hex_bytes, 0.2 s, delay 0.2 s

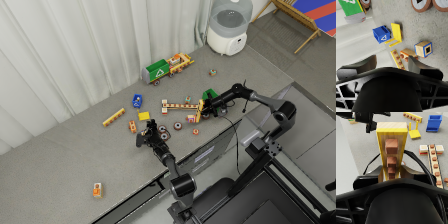R 190 1119 697, -83 53 -17, -11 15 98, 31. L -109 1180 619, -38 47 80, -9 84 -53, 62. Camera 1302, 0 85 52, 100 0 0

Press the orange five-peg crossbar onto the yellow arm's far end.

800800800800800800FFF7C181182C7A17ED64442A
